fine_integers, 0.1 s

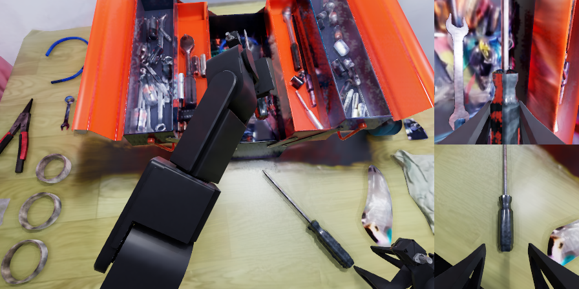R 245 -197 104, 40 32 -86, 63 -78 0, 51. L 603 0 150, 38 -43 -82, 7 -87 49, 30. Camera 289 93 556, 40 0 -92, 1 -100 0
24463,-19732,10373,-27060,-9544,-7465,5120,60345,46,14957,26015,2292,4822,3038

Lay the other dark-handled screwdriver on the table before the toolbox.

24390,-19559,10257,-27024,-9650,-7416,5208,60611,559,15353,26032,2222,5071,2041
